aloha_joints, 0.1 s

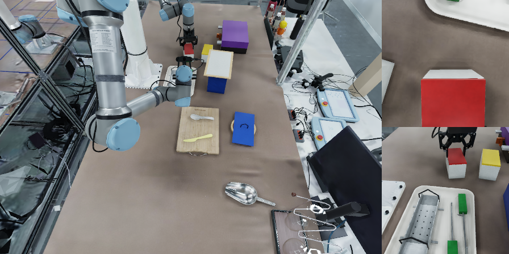R joints 34 -84 104 -20 127 -4, 323 -197 176, -7 70 -71, 100 9 -1, 45. L joints -24 -106 -114 -89 -106 7, 311 253 76, -2 8 -100, -98 -19 0, 70. Camera 419 -1121 994, -3 57 -82, 100 7 1
[-0.417, -1.852, -1.990, -1.546, -1.843, 0.121, 0.79, 0.597, -1.466, 1.810, -0.347, 2.216, -0.071, 0.51]

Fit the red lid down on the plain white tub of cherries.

[-0.417, -1.852, -1.990, -1.546, -1.843, 0.121, 0.95, 0.597, -1.466, 1.810, -0.347, 2.216, -0.071, 0.51]
